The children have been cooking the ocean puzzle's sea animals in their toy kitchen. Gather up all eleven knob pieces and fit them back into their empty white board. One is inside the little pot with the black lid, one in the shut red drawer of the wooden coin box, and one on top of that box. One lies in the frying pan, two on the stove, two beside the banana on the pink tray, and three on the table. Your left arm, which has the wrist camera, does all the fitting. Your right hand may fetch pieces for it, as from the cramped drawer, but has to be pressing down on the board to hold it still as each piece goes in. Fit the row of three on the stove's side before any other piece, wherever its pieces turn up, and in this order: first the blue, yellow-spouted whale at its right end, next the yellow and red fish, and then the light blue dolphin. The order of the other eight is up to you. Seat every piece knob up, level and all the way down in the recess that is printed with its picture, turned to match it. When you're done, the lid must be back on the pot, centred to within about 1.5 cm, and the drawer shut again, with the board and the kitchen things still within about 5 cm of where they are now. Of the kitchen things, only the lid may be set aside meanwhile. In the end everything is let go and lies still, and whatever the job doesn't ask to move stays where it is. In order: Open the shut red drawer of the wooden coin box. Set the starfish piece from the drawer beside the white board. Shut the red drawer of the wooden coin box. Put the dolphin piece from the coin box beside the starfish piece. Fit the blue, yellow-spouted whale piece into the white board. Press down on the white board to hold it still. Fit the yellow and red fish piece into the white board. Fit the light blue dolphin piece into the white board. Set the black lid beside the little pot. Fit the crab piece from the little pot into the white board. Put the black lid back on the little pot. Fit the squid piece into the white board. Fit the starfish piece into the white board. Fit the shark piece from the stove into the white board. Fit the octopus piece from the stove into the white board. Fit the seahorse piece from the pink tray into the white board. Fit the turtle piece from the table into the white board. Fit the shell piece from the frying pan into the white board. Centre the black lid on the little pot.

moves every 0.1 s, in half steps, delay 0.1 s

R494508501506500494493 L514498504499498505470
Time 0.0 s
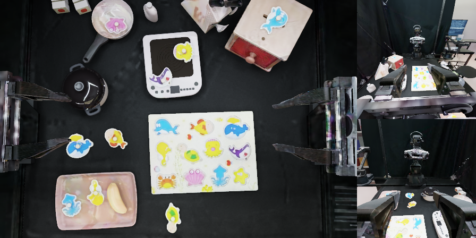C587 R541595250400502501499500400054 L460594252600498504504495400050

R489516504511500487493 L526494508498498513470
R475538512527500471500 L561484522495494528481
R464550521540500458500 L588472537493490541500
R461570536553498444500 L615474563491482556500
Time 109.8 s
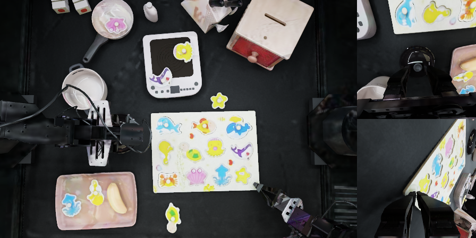C587 R557666212437568539557574463000 L464665247525597500499500400022

R511514507 L502500499500500500479
R511516507 L502500499500500500479
R510516506 L502500499502500499479
R510516506
R511516507
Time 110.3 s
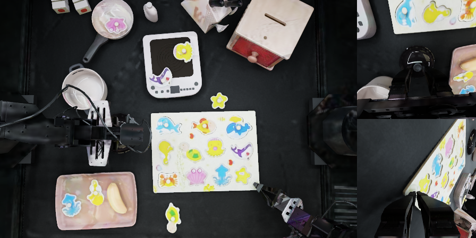C587 R557666212437568539557574463000 L464665247525597500499500400022

R511514507
R511514507
R511516507 L500498500
R511514507
R511516507 L502486499
R511516507 L502472499
R511516507 L502442499
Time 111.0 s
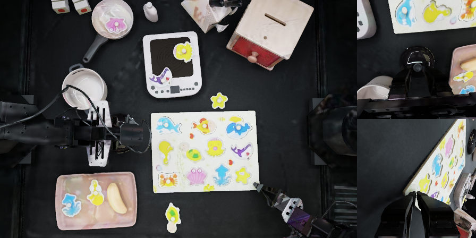C587 R557666212437568539557574463000 L463664247523597500499500400022

R511516507 L507414500
R511516507 L498412517
R511514507 L488418532
R511516507 L463440568
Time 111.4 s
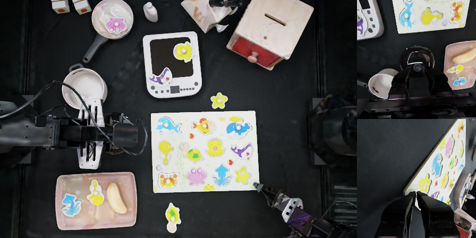C587 R557666212437568539557574463000 L461652248523597500498501400022

R511516507 L445456597
R511516507 L430476607
R511516507 L427486605498494501490
R511516507 L434494586497494502490
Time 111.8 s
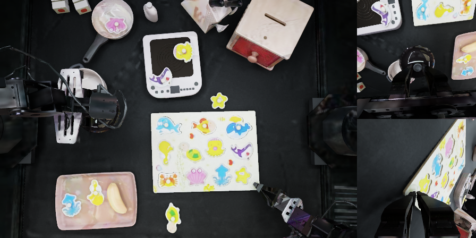C587 R557666212437568539557574463000 L451646265525597501497502400022

R511514507 L444500574
R511516507 L461512548
R510516506 L474522531
R511516507 L487524514
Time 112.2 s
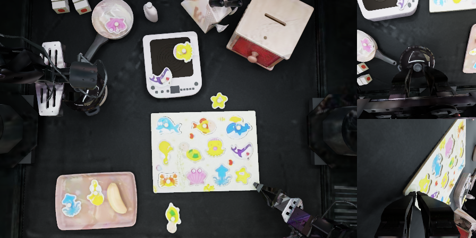C587 R557666212437568539557574463000 L443648276524597501499501400022

R511516507 L492524507
R510516506 L496520505
R511516507 L498516504
R511516507 L498512504
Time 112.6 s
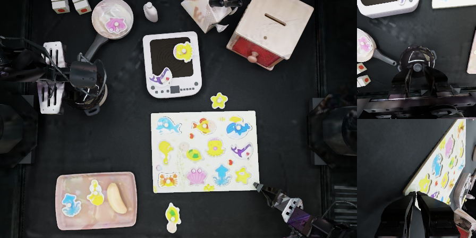C587 R557666212437568539557574463000 L443651276525597501499501400022

R511516507 L497512502
R511516507 L494512501
R511516507 L491512501
R511516507 L490512499
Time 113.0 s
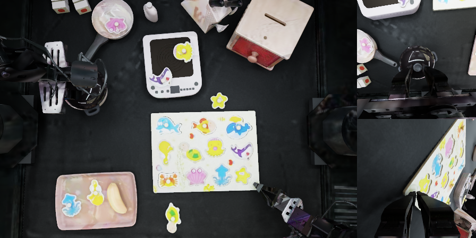C587 R557666212437568539557574463000 L444651277526596502500502400022

R511516507 L490512499
R511516507 L488512500
R511516507 L488512500
R511516507 L489512497
R511516507 L489512497
R511516507 L490512499
R511516507 L490512499
R511516507 L488512500
R511516507 L490510499
R511516507 L490512499496500505514
R511516507 L490510499498500504514
R511516507 L490510499498500504512
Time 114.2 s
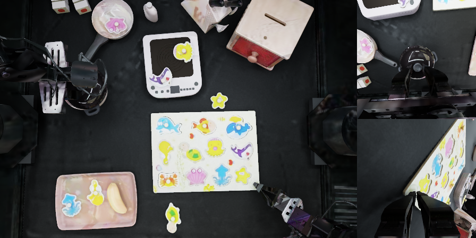C587 R557666212437568539557574463000 L444651276526596501499502400032

R511516507 L491506501
R511516507 L492492498498502504500
R510514506 L492478498
R511514507 L493476483504520507500
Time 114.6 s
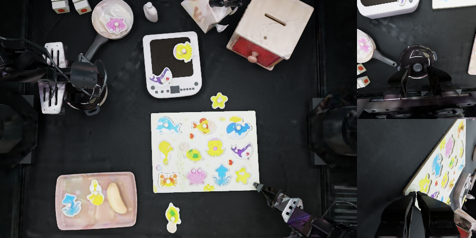C587 R557666212437568539557574463000 L442651275523597499498500400034

R511514507 L501470474510536506500
R510516506 L505478444516564512500
R511516507 L504488424518584515500
R511516507 L503494413515602519500
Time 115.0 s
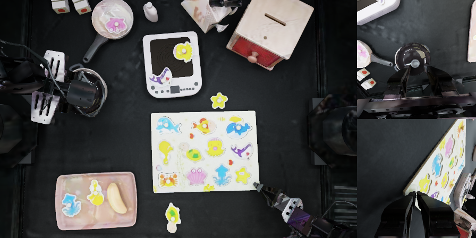C587 R557666212437568539557574463000 L440649267515599500467505406035

R511514507 L500498412515608522500
R511514507 L499500415511608524500
R509516508 L501502414507608524500
R511516507 L503502417502608524500
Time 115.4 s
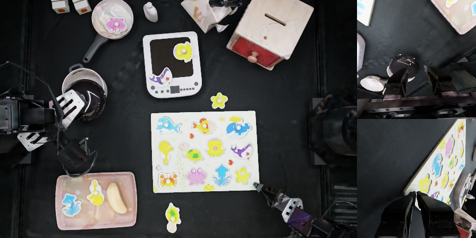C587 R557666212437568539557574463000 L439651251501600502415502448035

R511516507 L503502417499608526500
R510516506 L503502417493608527500
R511516507 L500502417488608528500
R511514507 L500504417484606528500
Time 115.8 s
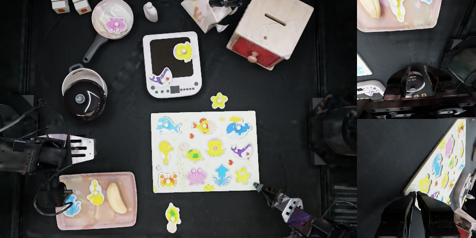C587 R557666212437568539557574463000 L438653237485599504402485514035

R511514507 L501504414480604530500
R511516507 L499504410476602530500
R510516506 L498504409471602530500
R511516507 L496506405467600531500
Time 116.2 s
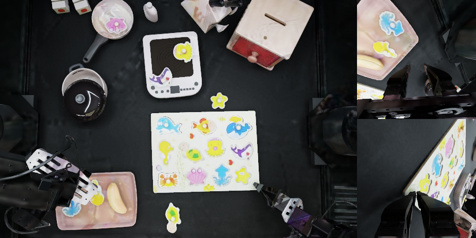C587 R557666212437568539557574463000 L437655222470595506436475573035

R511516507 L497506403464598530500
R511516507 L496508405463588528500
R510514506 L494508409465580527500
R510514506 L494512425469564522500
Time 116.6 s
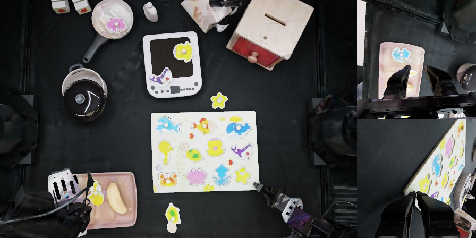C587 R557666212437568539557574463000 L435658207457590508491487599035

R511516507 L493516440473552518500
R510516506 L495514459481532511500
R511516507 L494512473490516506500
R511516507 L500504484494506501500
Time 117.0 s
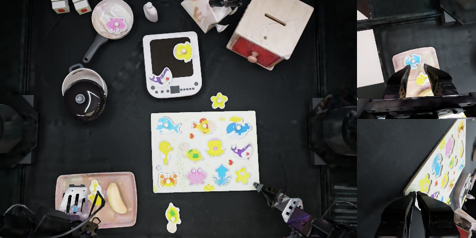C587 R557666212437568539557574463000 L433662200452587509515498599035

R511514507 L503496489496504500500
R511516507 L502492492
R511516507 L504490491
R511516507 L502492492
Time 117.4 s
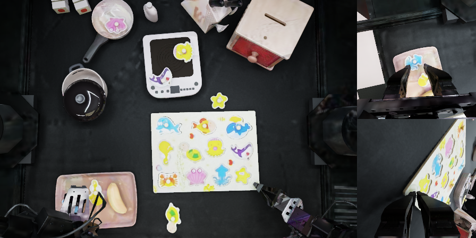C587 R557666212437568539557574463000 L433662200451587509516499599035

R510516506 L502490492
R511516507 L501492495
R511516507 L501494495
R511514507 L502496499
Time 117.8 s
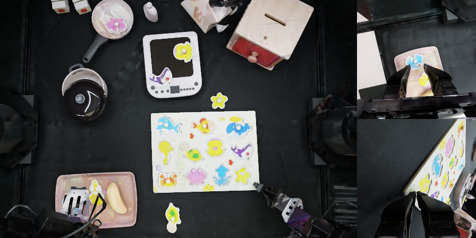C587 R557666212437568539557574463000 L433662199451587509517500599035

R511514507 L502496499
R511516507
R511516507 L502496499
R511516507
R511516507
R511516507
R511514507
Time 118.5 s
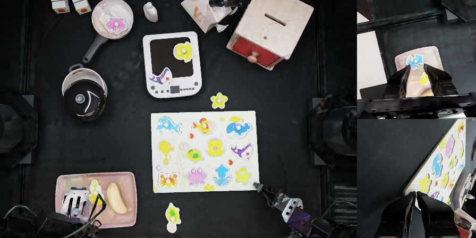C587 R557666212437568539557574463000 L434661199452587508516500599035

R511516507
R511516507 L500500500504492495500
R510516506 L500498500509482492500
R511516507 L498498501522460485500
R511516507 L495498503532444479500
R511516507 L491498505539426471500
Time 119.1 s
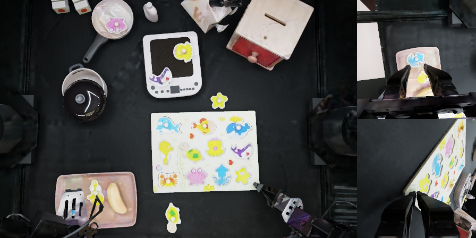C587 R557666212437568539557574463000 L434660198458590507494489599035

R510514506 L489500504543414466500
R511516507 L489500504539408464500
R511516507 L490502506536406463500
R511516507 L490504506532406463500
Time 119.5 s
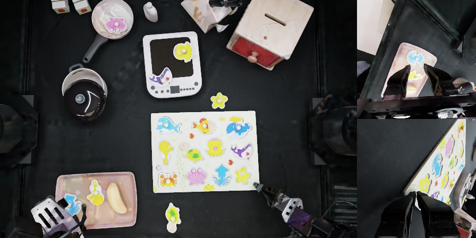C587 R557666212437568539557574463000 L433659197473596509437475574035

R511516507 L490506506529406462500
R511516507 L490506506524404461500
R511516507 L491506505520404458500
R511516507 L493506504515404459500
